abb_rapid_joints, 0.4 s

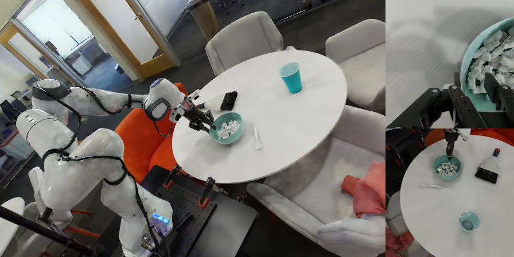R joints 85 59 -55 -133 76 147 121, 467 105 72, 12 -19 -98, 49 -84 22, 36. Camera 6 -680 746, 37 75 -55, 54 -66 -52
MoveAbsJ [85.4,59.2,-54.5,-132.9,76.3,147.4,120.8], vmax, fine, tool0;
g_MoveTo 36.1;

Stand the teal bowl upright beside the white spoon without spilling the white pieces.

MoveAbsJ [100.0,52.3,-70.8,-139.6,63.3,139.1,129.4], vmax, fine, tool0;
g_MoveTo 75.9;
